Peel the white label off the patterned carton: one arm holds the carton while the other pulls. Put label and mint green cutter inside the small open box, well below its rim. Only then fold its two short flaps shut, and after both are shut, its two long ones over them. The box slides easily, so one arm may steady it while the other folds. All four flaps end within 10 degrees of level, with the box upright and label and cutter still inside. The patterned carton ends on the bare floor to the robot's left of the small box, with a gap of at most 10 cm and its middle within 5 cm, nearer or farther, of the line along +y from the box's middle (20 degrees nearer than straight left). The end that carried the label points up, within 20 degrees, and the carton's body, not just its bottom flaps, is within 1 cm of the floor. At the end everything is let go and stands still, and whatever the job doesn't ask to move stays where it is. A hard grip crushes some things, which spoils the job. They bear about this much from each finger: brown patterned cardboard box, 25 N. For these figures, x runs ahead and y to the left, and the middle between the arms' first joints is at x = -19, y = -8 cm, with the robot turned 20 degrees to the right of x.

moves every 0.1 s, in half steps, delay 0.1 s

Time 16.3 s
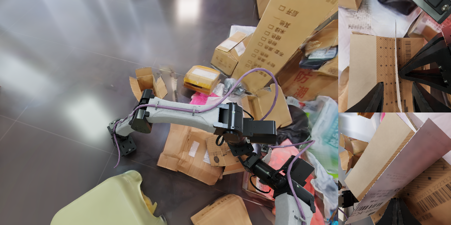C565 R565661279455554571554580473000 L564649282545589501521490403029

R499512497
R499512497
R499514497
R501512496
R501512496
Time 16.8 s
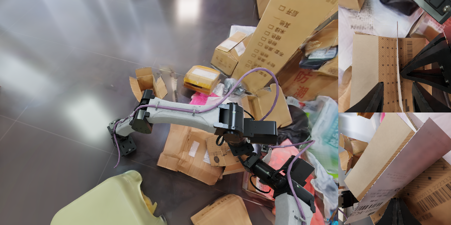C565 R565661279456554571554580473000 L564649283545589502522491403029

R499512497
R499512497
R499512497 L499514497
R499512497 L498524496
R499512497 L496528495
R499512497 L495518497
R499512497 L501498498497498491500
R498512496 L501490498495498489500
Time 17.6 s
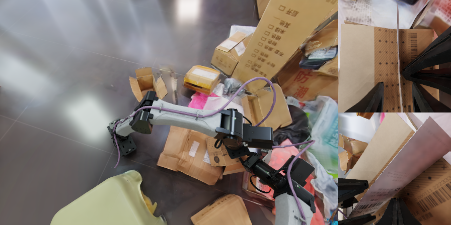C565 R566662279456555571554579473000 L563658282540591503522494403029

R498512496 L501480498496498488500
R499512497 L499478497496498488500
R501512496 L497480498495498489500
R498512496 L497484498497498491500
R498512496 L496482499497498491500
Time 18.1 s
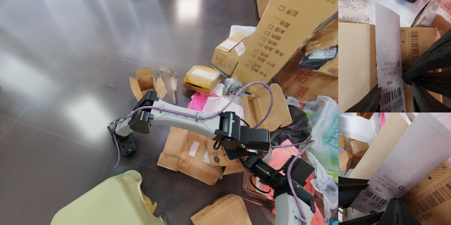C565 R566662279456555571555579473000 L563661281542591503521493403029

R498512496 L496480499496498492500
R498512496 L496478499496498492507
R498512496 L496476499497498493500
R498512496 L496478499497498493500
R498512496 L494476501497498493507
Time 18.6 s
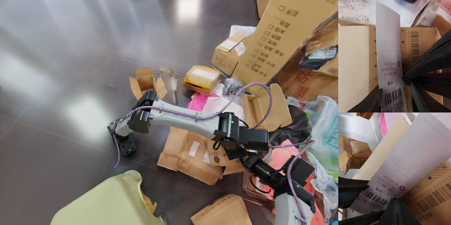C565 R566662279456555571555579472000 L563660281543590502521492403026

R498512496 L494478501497498493500
R498512496 L499480502496498495500
R498512496 L502490501498498496507
R498512496
R495512497 L502504501
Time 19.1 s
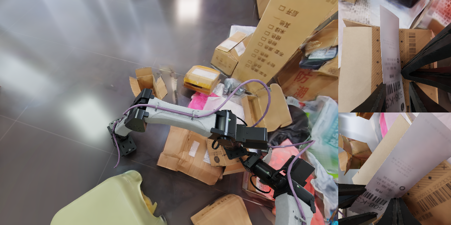C565 R566662279456555571555579472000 L563657281546589502522490403022

R495512497 L500504500501500503507
R498512496 L500504500
R498512496 L500504500
R498512496 L500504500501500503507
R498512496
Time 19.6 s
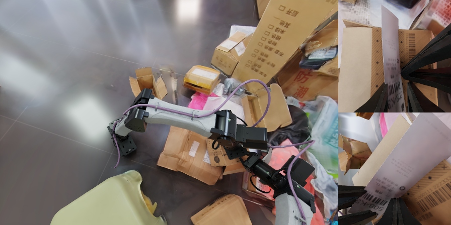C565 R566662279456555571555579472000 L563657281546589502522490403017

R498512496 L500504500
R498512496 L500504500500500500507
R497512498 L500508500
R498512496 L500508500
R498512496 L500508500501500503507
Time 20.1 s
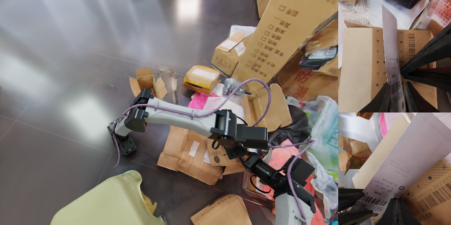C565 R566662279456555571555579472000 L563657281546589502522490403014

R498512496 L500508500
R495512497 L500508500
R495512497 L500508500499500502507
R498512496 L500508500
R498512496 L500506500
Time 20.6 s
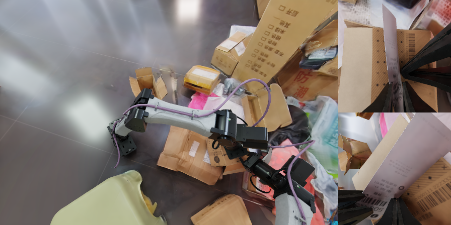C565 R566662279457555571555579472000 L563657281546589502522490403009

R498512496 L501506498500502500507
R498512496 L501506498
R498512496 L501506498
R495512497 L501506498500500500507
R495510497 L499504497
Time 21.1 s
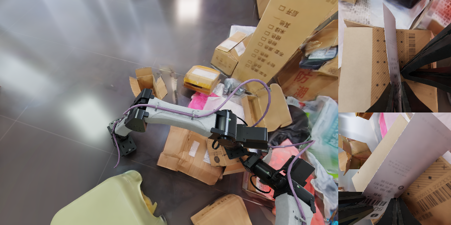C565 R566662279457555571555579472000 L563657281546589502522490403006

R495510497
R496510495 L497504501
R496510495 L497504501501500503507
R495510497 L497504501
R495510497 L496504502
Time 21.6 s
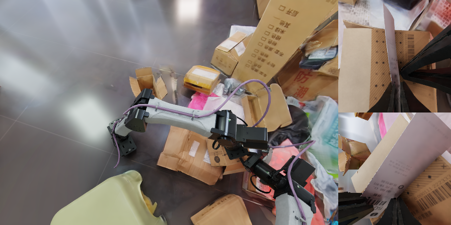C565 R566662279457556571555579472000 L564657281547588502522490403004

R495510497 L494504501
R495510497 L494504501
R495510497 L494504501
R495510497 L494502501
R495510497 L494502501
R495510497 L494504501
R495510497 L497502501
R495510497
R495510497
R495510497
R495510497
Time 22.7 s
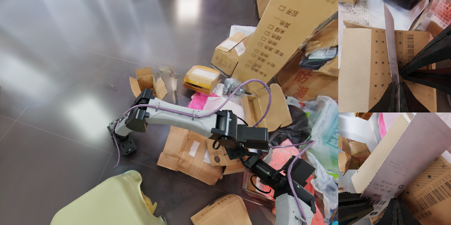C565 R566662279457555571555579472000 L564657281546589502522490403004

R495510497
R495510497 L499476504
R495510497 L503452507
R494494501 L483440525499490502500
R494480506 L466436540497482498507
R493468507 L448442557495470497500
R495456511 L439436570494464491500
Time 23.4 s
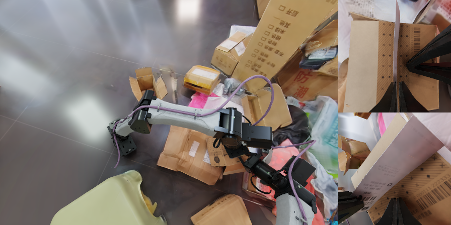C565 R566662278456557569553578468000 L560655284538592504528492404002

R497446515 L435434572493460488500
R503432509511496498500 L437436573494458487500
R508416503516496498500 L443440568496458485500
R513406499519494496500 L448442564497460483500
R520392484524494492500 L449444567497460483500
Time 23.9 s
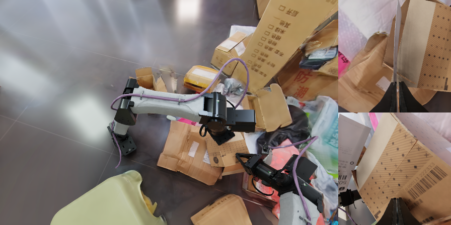C565 R565660275455564563551576459000 L544651296532594509549492413002

R528384468527496489500 L447446568498458484500
R530382455528496487500 L446446570498458484500
R514380447527496477500 L444450571498458484500
R497378443527496467500 L438454572500458486500
R484380444527498460500 L441456567500460486500
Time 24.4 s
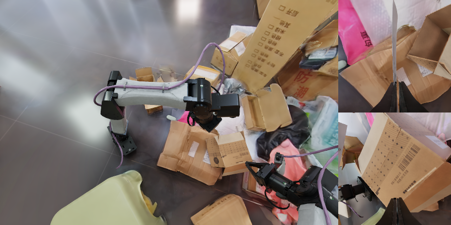C565 R570653263458567561552573455000 L532648308527595514569491428002

R478390440524500456500 L441458567500458486500
R479404438521502454500 L440462568500458486500
R484416444518502454500 L441466567502460487500
R487418443518502452500 L439468567502460487500
R488418442517502449500 L439470567502460489500
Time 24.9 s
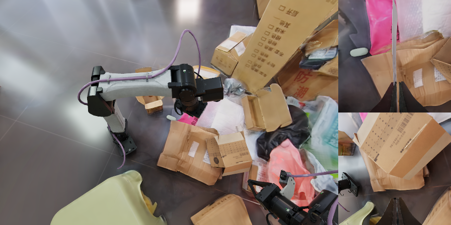C565 R564645247474577559565559451000 L519646319521596518584491447002

R489422445518504452500 L441474564502462489500
R487420443517504449500 L440476566502462489500
R487422443515502448500 L436480563502462489500
R487424448516502451500 L439480560502464489500
R494432472518500462500 L439482560502464489500
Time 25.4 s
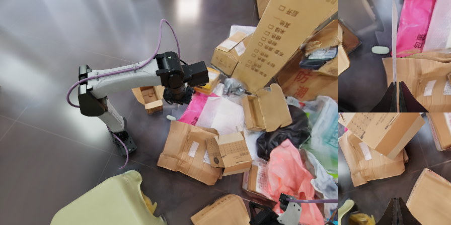C565 R559639230497585553574538444000 L505646333513597521596493471002

R501442498520496473500 L439486560502462489500
R508450517522494481500 L442488555501464491500
R509450523524494485500 L440490554501466491500
R507448526527494484500 L440492554501466491500
R508448527527494484500 L442492551503468492500
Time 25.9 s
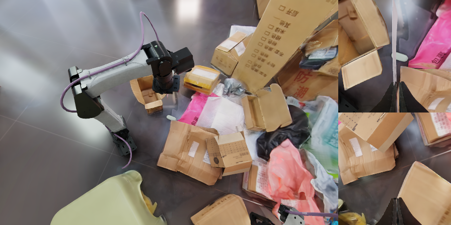C565 R558639227501586551575533443000 L494647343506598520600496494002

R507448529526494486500 L441492552503468492500
R505452525525494488500 L444492552504468491500
R503460521521494490500 L445494550506470492500
R500474514513496494500 L463490533506480492500
R499488509507498497500 L472488527507486493500
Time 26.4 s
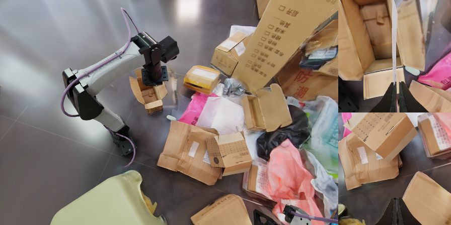C565 R559633230504580560579535449000 L482649353499598518599498517002

R501496506 L475488527507488493500
L474488528507486493500
L478490526507488493500
R498504499 L483490522509492494500
L487492520509494494500
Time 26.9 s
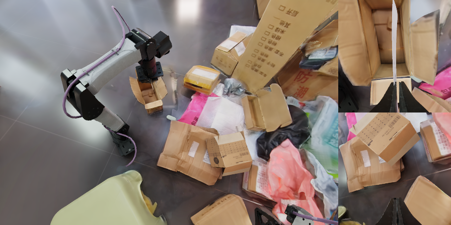C565 R559632231505579562579535450000 L476649357497599517596499526002

L488492521509494494500
R501504498 L487492520509494494500
R501504498 L488494521508494496500
R501504498 L492494519508496496500
R501504498 L497494515509498494500
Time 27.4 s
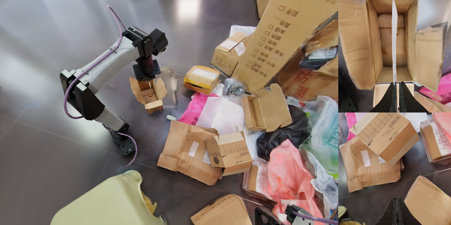C565 R559632231505579562579535450000 L474649359496599516595499530002

R501504498 L499492512509498494500
L501490510509500494500
L502490508509500494500
L502490508509500494500
L503490509509500494500
L502490508509500494500
L501490506508500496500
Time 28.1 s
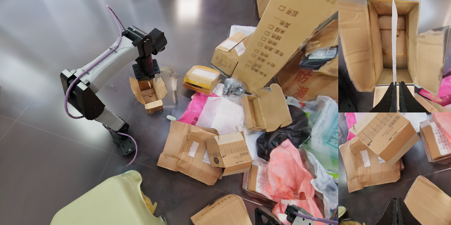C565 R560632231505579561579535449000 L474649360497598518595497531002

L501494503
hold
hold
hold
hold
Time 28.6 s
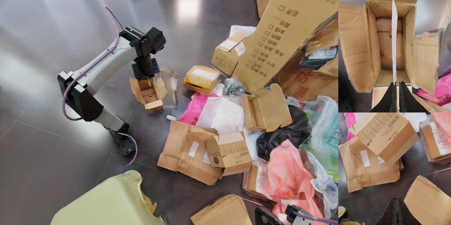C565 R560632231505579561579535449000 L474648360498598520595495531002

hold
L497532501493500503500
L496562499487500506500
L496574499482498505500
L502578501486498503500
L508582506491500499500
L511572505495500497500
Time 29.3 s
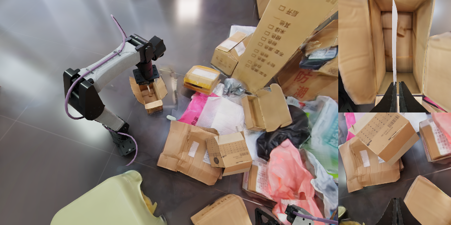C565 R560632231505579561579535449000 L471663359493599511595503532002

L512574508497500493500
L515572510500500493500
L513560509500500493500
L515552510
L516546513502500494500
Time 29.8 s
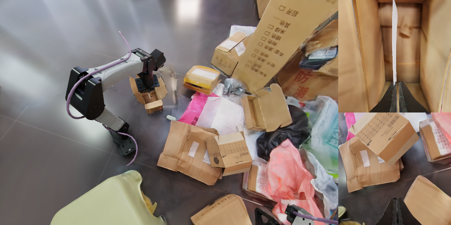C565 R560632231505579561579535449000 L471675359494599511595503532002

L512548508
L509544504
L509532504
L508524506
L509522504
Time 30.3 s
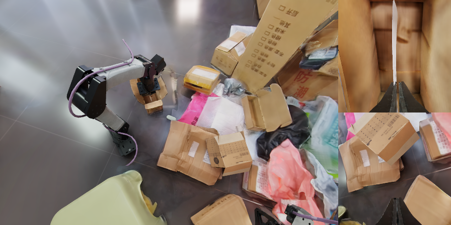C565 R560632231505579561579535449000 L472682360495599512595501532002

L506524502
L506526499
L504526498
L504522498
L504516498
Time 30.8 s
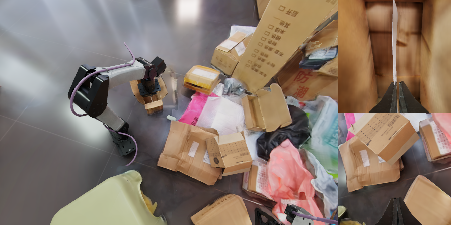C565 R560632231505579561579535449000 L472685360495599513595501532002

L504512498
L502510497
L502510497
L502510494
L502510494
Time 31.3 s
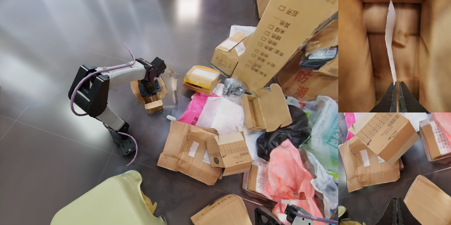C565 R560632231505579561579535449000 L473686361495599513595500532002

L500508493
L500506493
L500504493
L499502494
L499500494
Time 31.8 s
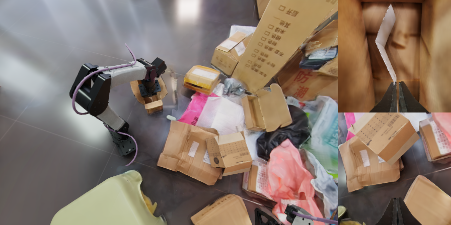C565 R560632231505579561579535449000 L473686361495599512595501532002

L499500494
L499500494
L498500496
hold
hold
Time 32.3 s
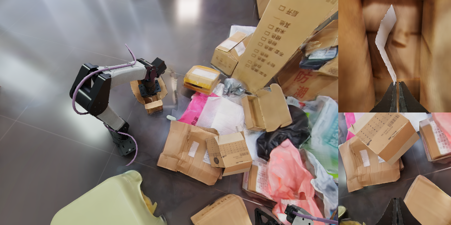C565 R560632231505579561579535449000 L473687360495599511595501532002

hold
hold
hold
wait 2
L502498501500500500529
L502498501500500500529
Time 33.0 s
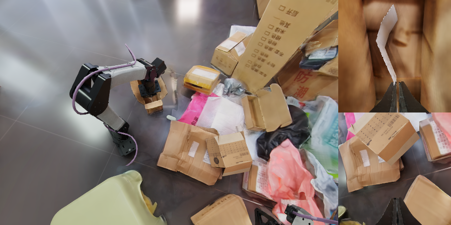C565 R560632231505579561579535449000 L473687359496599510595501532022

L499498504502500501516
L500498507
L500498507
L500498507
L501458506
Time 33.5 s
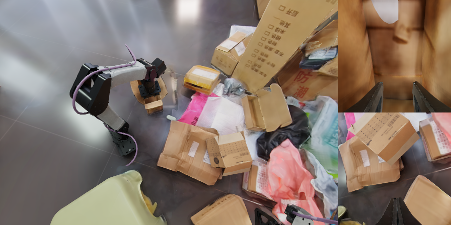C565 R560632231505579561579535449000 L472687359495599509595502532030

L500420507
L503388507
L501372503506502499500
L502396482499514502500
L507424464495526504500
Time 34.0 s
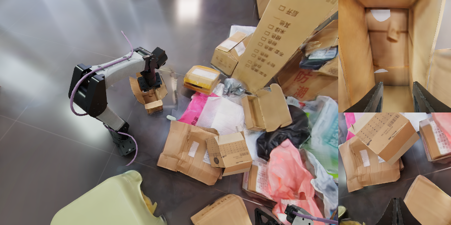C565 R560632231505579561579535449000 L475668362498599512596499530030

L516454451491540506500
L529470445492548504500
L537472448493552500500
L544472452492554497500
L546472456492554497500
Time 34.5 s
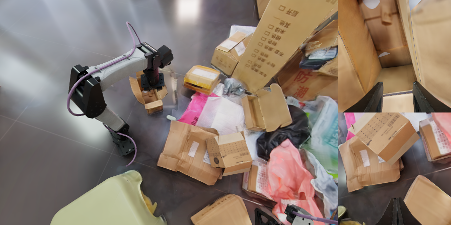C565 R560632231505579561579535449000 L481664353497600507600503500030

L549476456492556497500
L549482456491556499500
L546488456491556499500
L545490461491556496500
L547490462491556496500
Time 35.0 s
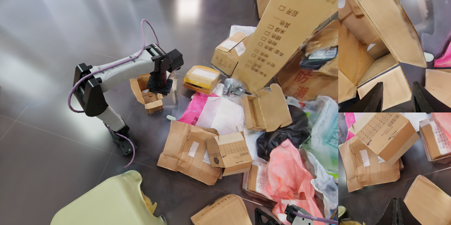C565 R560632231505579561579535449000 L489662345498600503594503466030

L549494466491556496500
L553496468491556496500
L552502469491556496505
L550504471491558496505
L552506472492558494500
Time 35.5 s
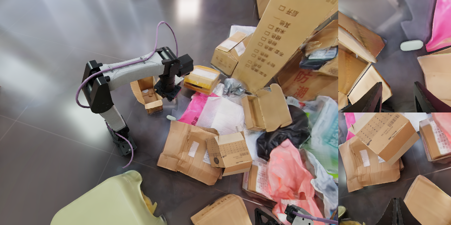C565 R560632231505579561579535449000 L497664341498600499579501439035

L554508476492558494500
L555510479491558492500
L555512482491558492500
L550514483491558492500
L549516484491560492500
